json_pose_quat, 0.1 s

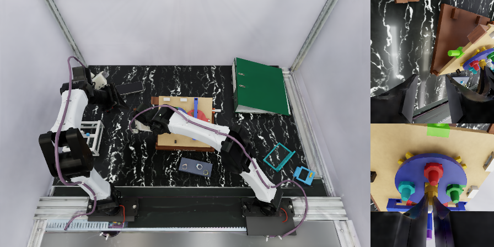R 323 67 149, 59 -1 -81, 80 10 59, 6. L 366 282 182, 45 -45 -77, 13 -82 56, 42. Camera -178 10 968, 51 1 -86, 0 -100 -1
{"right": {"position": [0.323, 0.067, 0.149], "rotation": [0.234, 0.640, 0.703, 0.205], "gripper": 0.006}, "left": {"position": [0.366, 0.282, 0.182], "rotation": [0.271, 0.932, 0.128, 0.202], "gripper": 0.042}}

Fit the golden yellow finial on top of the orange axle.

{"right": {"position": [0.322, 0.066, 0.148], "rotation": [0.211, 0.660, 0.690, 0.210], "gripper": 0.000}, "left": {"position": [0.357, 0.330, 0.165], "rotation": [0.164, 0.965, 0.101, 0.178], "gripper": 0.043}}
